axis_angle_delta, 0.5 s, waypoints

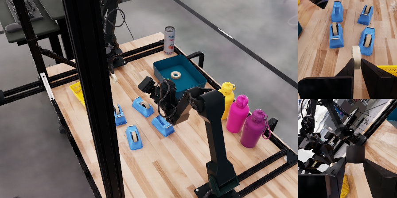R 8 66 151, 4 100 -9, 61 -9 -79, 25. L -98 220 141, 10 -74 -66, -99 -14 1, 11. Camera -449 -754 981, 35 62 -70, 87 -49 0

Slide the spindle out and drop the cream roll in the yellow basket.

right position: 0.0 0.1 0.2; rotation: -0.09 -0.94 0.33 35.9; gripper: 1.4
left position: -11.4 6.0 -4.9; rotation: 0.99 0.15 0.02 20.5; gripper: 0.0
